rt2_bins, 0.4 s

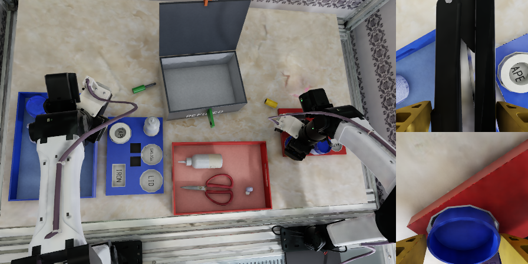R 288 -280 32, -8 -12 -99, 81 -59 1, 60. L 352 337 113, 33 -3 -94, -44 -89 -12, 52. Camera 153 202 860, 20 -19 -96, -5 -98 19

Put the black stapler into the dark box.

0 128 129 128 128 125 128 202 142 97 138 130 125 105 225
